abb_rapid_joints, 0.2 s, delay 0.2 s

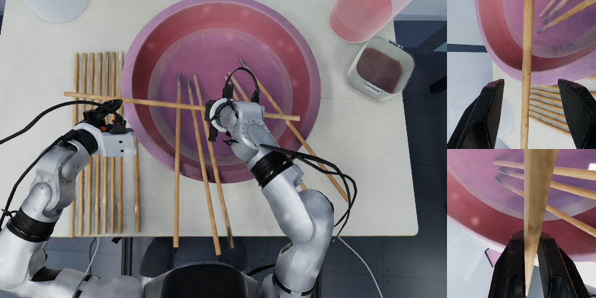R joints -140 -33 129 27 -98 -25 -44, 384 -10 212, 42 31 -85, -91 8 -41, 10. L joints -64 85 -32 -12 -16 18 -50, 363 171 235, 70 -38 -60, -64 1 -76, 46. Camera 155 4 859, 21 -7 -97, -1 -100 7
T_ROB_R: MoveAbsJ [-139.7,-32.6,128.5,27.4,-97.6,-25.1,-44.2], vmax, fine, tool0;
T_ROB_R: g_MoveTo 9.5;
T_ROB_L: MoveAbsJ [-63.9,85.1,-32.0,-12.4,-16.1,17.7,-49.9], vmax, fine, tool0;
T_ROB_L: g_MoveTo 46.3;

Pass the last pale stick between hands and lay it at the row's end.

T_ROB_R: MoveAbsJ [-138.1,-35.2,128.8,27.4,-97.5,-20.8,-46.0], vmax, fine, tool0;
T_ROB_R: g_MoveTo 0.0;
T_ROB_L: MoveAbsJ [-66.7,84.6,-32.5,-8.5,-15.1,14.6,-55.9], vmax, fine, tool0;
